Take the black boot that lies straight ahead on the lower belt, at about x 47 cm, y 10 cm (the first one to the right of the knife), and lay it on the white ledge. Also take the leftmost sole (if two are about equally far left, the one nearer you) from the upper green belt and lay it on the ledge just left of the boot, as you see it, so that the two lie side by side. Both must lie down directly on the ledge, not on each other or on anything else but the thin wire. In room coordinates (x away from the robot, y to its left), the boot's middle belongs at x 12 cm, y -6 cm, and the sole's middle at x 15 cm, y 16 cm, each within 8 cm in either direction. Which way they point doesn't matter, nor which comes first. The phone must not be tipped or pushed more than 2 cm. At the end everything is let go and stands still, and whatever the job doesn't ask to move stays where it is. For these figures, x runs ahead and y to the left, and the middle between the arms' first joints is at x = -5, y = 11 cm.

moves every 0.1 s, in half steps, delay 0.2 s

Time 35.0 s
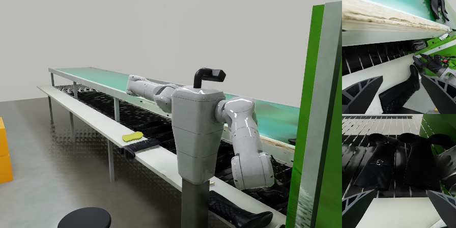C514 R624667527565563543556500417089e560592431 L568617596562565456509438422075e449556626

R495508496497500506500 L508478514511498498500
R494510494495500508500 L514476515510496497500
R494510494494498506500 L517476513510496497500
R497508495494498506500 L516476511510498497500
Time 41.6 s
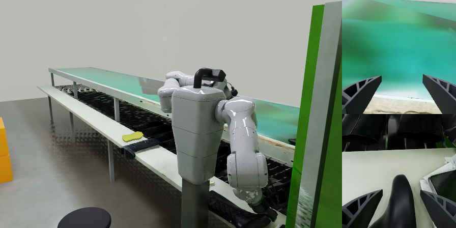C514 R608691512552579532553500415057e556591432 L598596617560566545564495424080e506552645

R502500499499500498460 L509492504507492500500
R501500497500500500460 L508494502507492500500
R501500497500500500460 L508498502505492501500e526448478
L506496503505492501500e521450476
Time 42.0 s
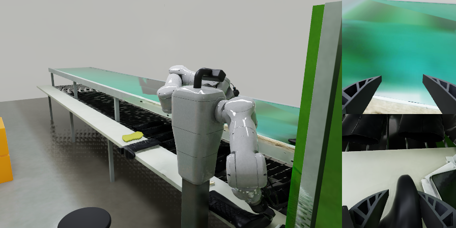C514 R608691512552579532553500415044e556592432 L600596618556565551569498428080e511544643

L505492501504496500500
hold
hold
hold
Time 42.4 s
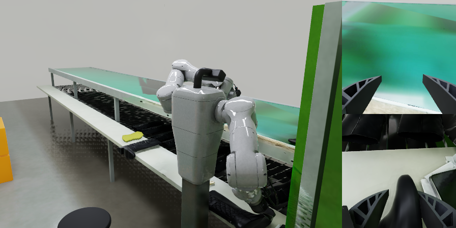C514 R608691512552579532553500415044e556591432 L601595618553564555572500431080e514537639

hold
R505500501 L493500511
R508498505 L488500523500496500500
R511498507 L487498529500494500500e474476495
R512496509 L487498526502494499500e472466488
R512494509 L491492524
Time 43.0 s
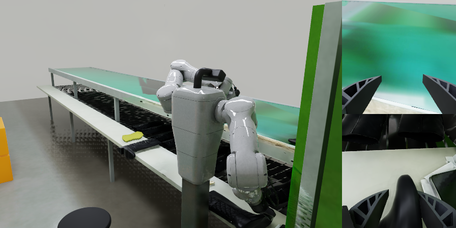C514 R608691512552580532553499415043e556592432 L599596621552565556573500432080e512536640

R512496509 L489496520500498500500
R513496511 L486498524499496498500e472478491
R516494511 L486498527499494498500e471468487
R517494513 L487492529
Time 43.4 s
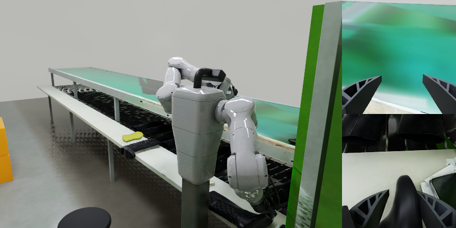C514 R610691513551580531553499415043e557593432 L597595626550564558575500434080e508533639

R516494511 L490494522502496499500
R513496511 L489498520e481480491
R513496511 L486498524502496499500e477476485
R516494511 L487492529502494499500
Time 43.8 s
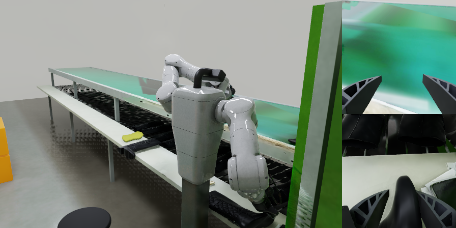C514 R612691514551580531553499415042e557594433 L595595631549564560577500437080e503529637

R518494510 L487496526499494498500
R515496510 L489498520
R513496511 L489498520500498500500e481486491
R514496512 L488498523502496499500e481482488
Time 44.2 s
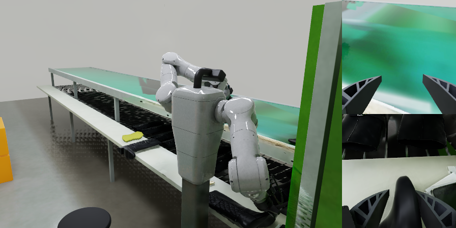C514 R614691515551580531553499415042e558596433 L592594636546563562580500440080e499527636

R516496511 L488494528
R516496511 L489496525500496500500
R513496511502498499490 L489498520
R513496511 L489498520499496498500
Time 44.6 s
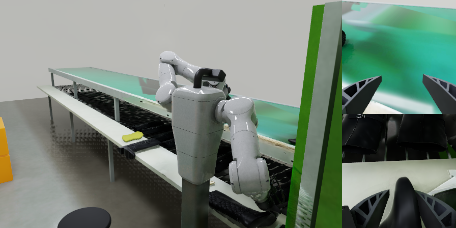C514 R617691517551580531553499415041e559598434 L590594641545563563581501442080e495525635

R512496509 L489498520e484492493
R512496509 L491498519502496499500e485488490
R512496509 L491496519
R512496509 L491498517500498500500
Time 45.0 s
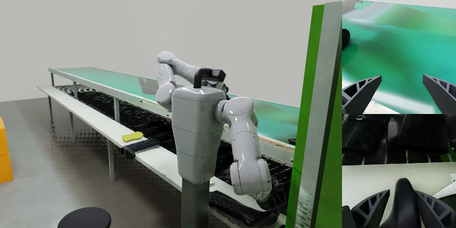C514 R618691518551580532554499416040e560599434 L587594645544563564583500444080e492525635

R511496507 L492500514
R510496506 L495498512499498498500e491492493
R509498507 L494498510e495490491
R509498507 L495496512502498499500
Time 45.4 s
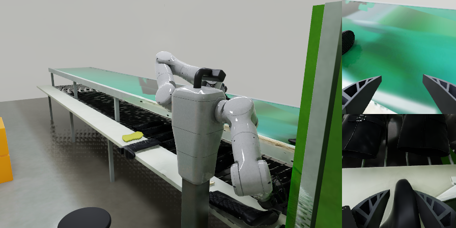C514 R620691518551580532554499416040e561600435 L586594648542563565584500445080e490525634

R508498505 L496498509
R506498506 L496500509500498500500
R506498506 L496498509
R506498506 L496498509
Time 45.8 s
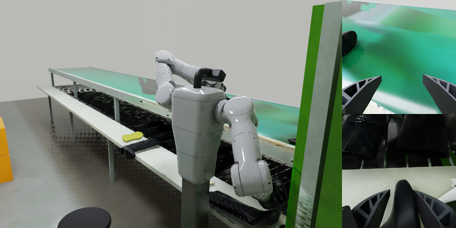C514 R621691519551580532554499416039e561600435 L585594650542562566585500447080e488524633

R505500504 L498498508499498498500
R505500504 L497500506
R503500505 L497500506e497492495
R503500505 L497500506500498500500e499492494
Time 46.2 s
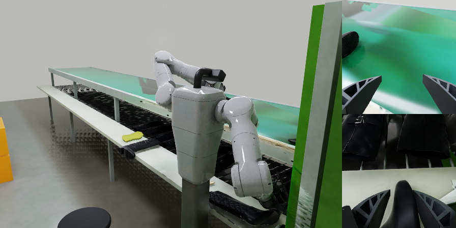C514 R621691519551580532554499416039e562601435 L584593652541562567585500448080e487525633

R503500505 L497498506
R503500505 L497498506
R503500505 L497500506
R503500505 L498500508501498497500
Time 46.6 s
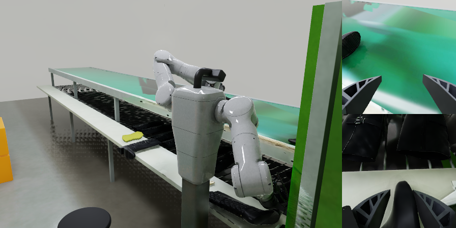C514 R622691520552579532554499416039e562601436 L583593653540562567586500448080e487524633

R503500505 L498500508
R502500503 L498500504
hold
hold
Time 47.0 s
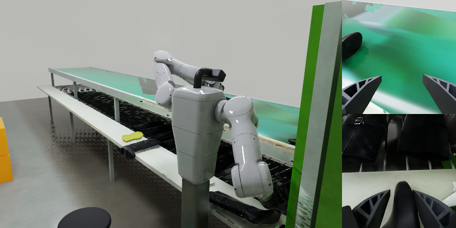C514 R622691520552579532554499416038e562602436 L582593655540562568586500449080e486524633

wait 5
R504498500
R508498498
R509498495
R509496495
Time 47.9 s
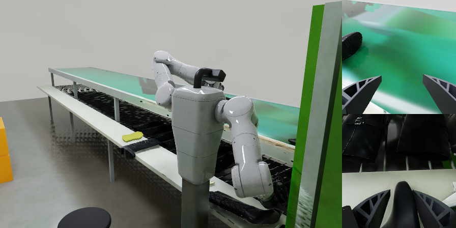C514 R623691520551579532554500416038e562601436 L582593655540562568586500449080e486525633

R505496497502500499517
R503498501502500499517
R500498504500500500513
R499498505
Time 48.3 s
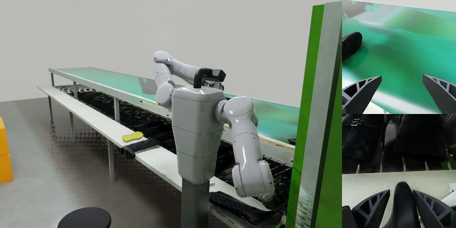C514 R624691518552579532553499415046e563601435 L582593655540562568586500449080e486525633

R497498506
R494498506
R496500505
R501474509
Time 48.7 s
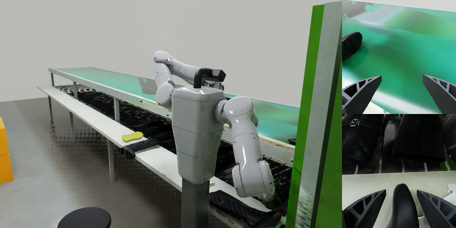C514 R625691518552579532553499415053e563601435 L582593655540562568586500449080e486525633

R505448513
R512436516507500489500
R513436518512500481500
R507440519516502479500
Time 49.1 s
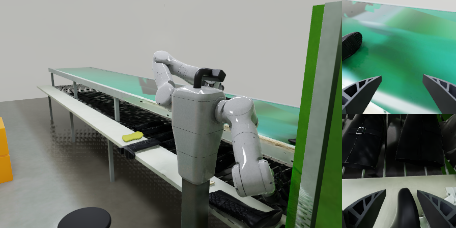C514 R625684521553578533553500415053e562599435 L582593655540562568586500449080e486525633

R508438521517502474500
R500468512510500485500
R497494502
hold
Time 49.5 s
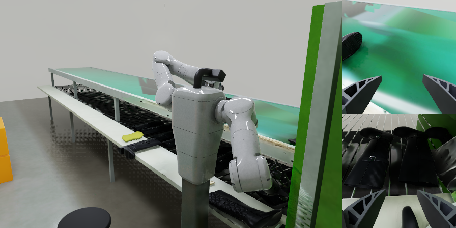C514 R627672525565565540553500415053e559595433 L582593655540562568586500449080e486525633

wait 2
L507498500501502502500e506496499
L527490503504506502500e521490497
L557480506508512505500e544482495
L586474500511520507500e563478493
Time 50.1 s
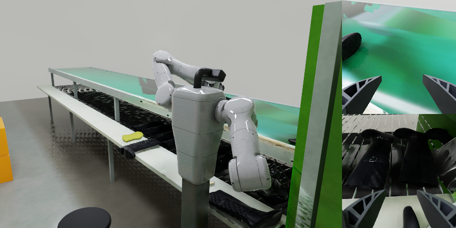C514 R627671525565564541553500415053e559595433 L584593655541561568585501448080e487524633

L612470490512526509500e583476488
L636470471512532512500e600476481
L654476446510536513500e615482474
L665488414507540512500e625492468
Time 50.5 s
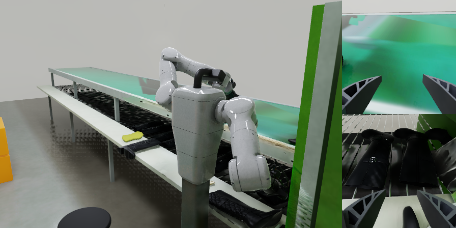C514 R627671525565564541553500415053e559595433 L603587654548559565575509435080e500520630

L669502382504544514500e631504458
L666514351499548514500e631516451
L654526324493548516500e627526444
L631538305489546516500e620536436
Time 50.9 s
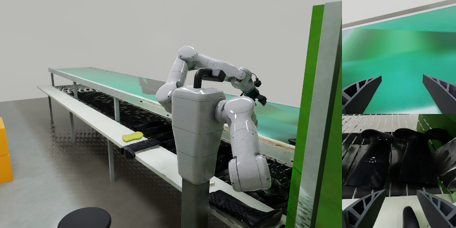C514 R627671525565564541553500415053e559595433 L637584634561562550550518416080e524519623

L607546291484544516500e608544432
L582550292481542516500e596548430
L557546302481538516500e578548431
L534542325481532516500e565546436
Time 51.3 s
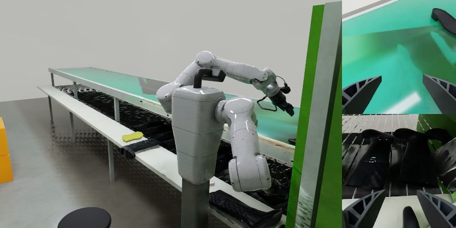C514 R627671525565564541553500415053e559595433 L662590595565573522518514403080e547526611

L519534352482524513500e547538447
L509526390487518510500e533530457
L503516431491510505500e520518474
L501508474e508508490
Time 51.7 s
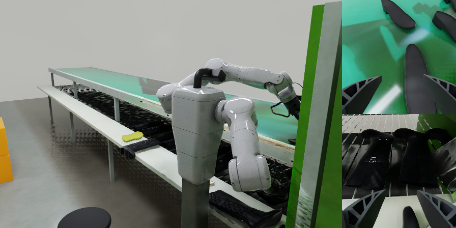C514 R627671525565564541553500415053e559595433 L668597562560580499495502400080e559533599

L500502493
hold
hold
hold
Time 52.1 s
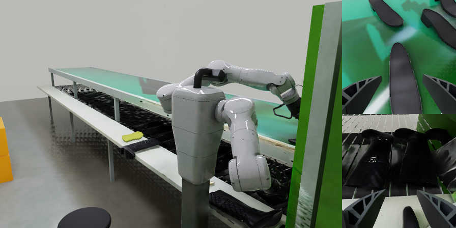C514 R627671525565564541553500415053e559595433 L669598556558581495492500400080e561536597

hold
L506512499
L512522500500502500500
L513528499
L512526500
L508522498
L506520499
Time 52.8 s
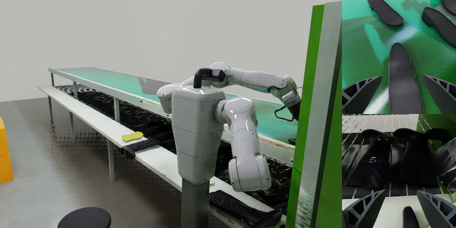C514 R627671525565564541553500415053e559595433 L671602556559581495492500400080e562538596

L507518500
L507518500
L506516499e508522502
L506514499500502500500e506522503
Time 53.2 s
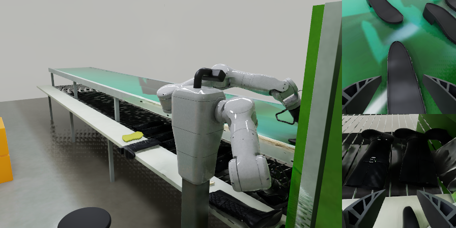C514 R627671525565564541553500415053e559595433 L673605556558581495492500400080e564540595

L503514498
L504512500
L503510498
L502510499
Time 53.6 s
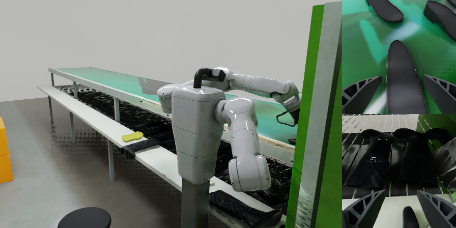C514 R627671525565564541553500415053e559595433 L674608556559581494491500400080e565544595

L502510499
L503510501
L503510501
L502510499
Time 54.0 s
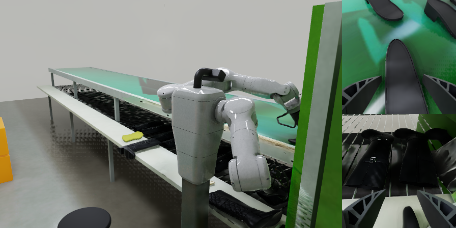C514 R627671525565564541553500415053e559595433 L674609556558581494491500400080e565545594

L503508498e504518502
L503508498e504518502
L501510497
L503510501
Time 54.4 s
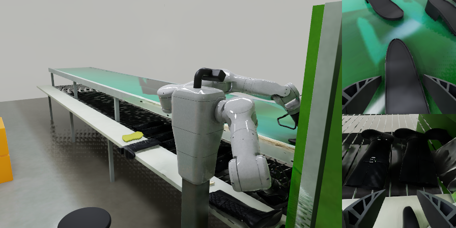C514 R627671525565564541553500415053e559595433 L675611556559581495491500400080e566547594

L503510501
L502510499
L502506499
L500502500500500500460
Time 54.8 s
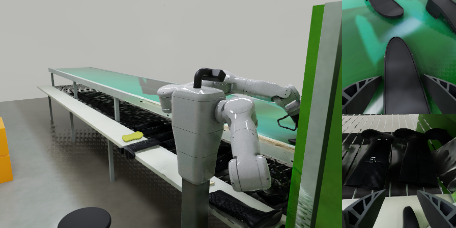C514 R627671525565564541553500415053e559595433 L676612556558581494491500400080e566548594

L500502500500500500460
L500502500500500500460
L501502502503500501460
L501502502503500501460
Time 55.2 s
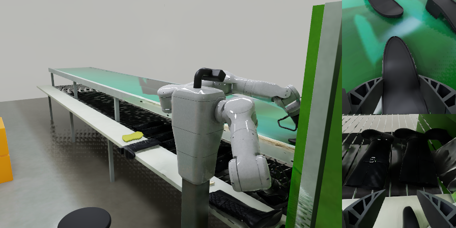C514 R627671525565564541553500415053e559595433 L676613555558581494491499400058e567548594

L498502501500500500460
hold
hold
hold
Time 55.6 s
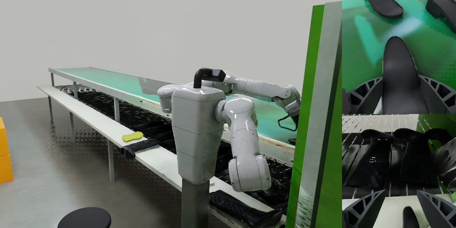C514 R627671525565564541553500415053e559595433 L676613555559581495491500400058e567548593

hold
L488472503
L476444503
L467422503
L456420505
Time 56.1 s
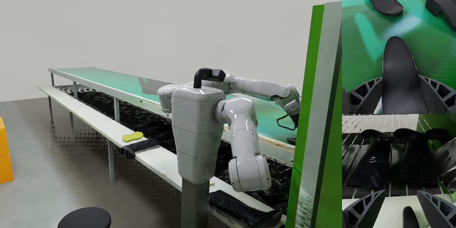C514 R627671525565564541553500415053e559595433 L673611555557582495491500400058e565546595

L474448504
L498476504
L503494501
L503494501
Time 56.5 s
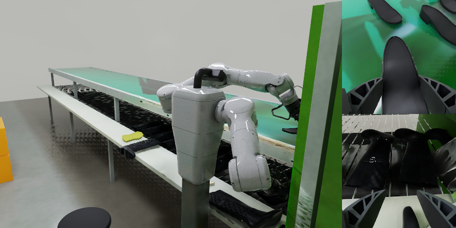C514 R627671525565564541553500415053e559595433 L667600556558582495491500400058e561539600

L503494501
L504494500
L502494499
L502496499
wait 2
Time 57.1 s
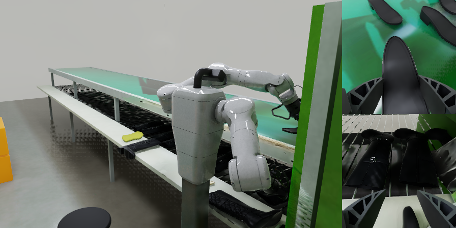C514 R627671525565564541553500415053e559595433 L667599556558581495491500400058e561539601

hold
L500498500502502499490e498498504
L495496503502508496490e492496514
L484496505504516495490e483494531
L473496509505522492490e474490543
L460496507507528491490e465488555
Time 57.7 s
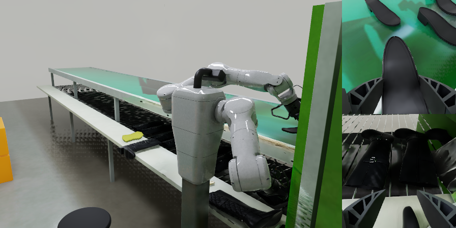C514 R627671525565564541553500415053e559595433 L666599556559580493486501401058e560538603

L447496508508534490490e456488563
L429498502508540490490e447490568
L411500499509544492490e438490569
L392506494510546494490e431492568
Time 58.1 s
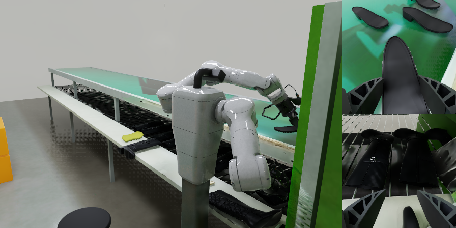C514 R627671525565564541553500415053e559595433 L657598556562576483464508407058e552536613

L378510490511548496490e425496565
L367514488511548496490e422500560
L361518489511546496490e420502554
L361520489512544497490e421504547
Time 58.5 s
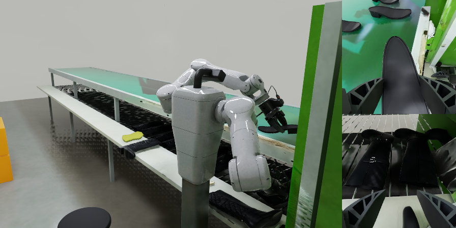C514 R627671525565564541553500415053e559595433 L634600553556576467434517427058e539535627

L369522494513540499490e427506538
L381522496512536500490e435508531
L400518496511528498490e444508524
L426514497508520498490e458506515
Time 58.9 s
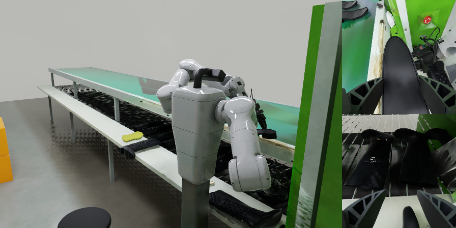C514 R627671525565564541553500415053e559595433 L606604551545578458415524453058e524536636

L455510499504512500490e476504510
L485504502e490502503
hold
hold
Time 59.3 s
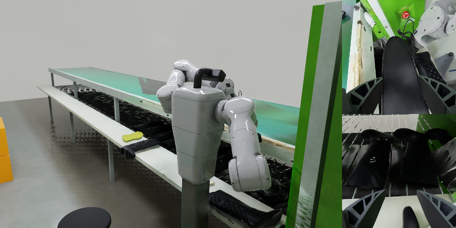C514 R627671525565564541553500415053e559595433 L593606550541580456410527466058e517537639

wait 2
L500506500e500502500
L502520499497498502490e504504500
L505540497491496505490e510506501
L503562498486494508490e516510500
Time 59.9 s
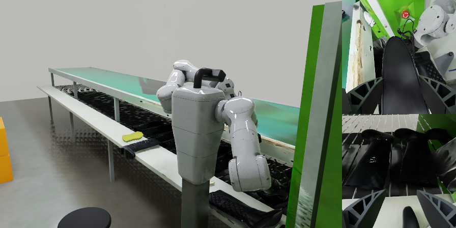C514 R627671525565564541553500415053e559595433 L593607550541580456410527465058e517537639

L504580502484488509490e521514499
L498596508484484512490e525516499
L489608513482482513490e527518498
L483618526485476514490e527522498
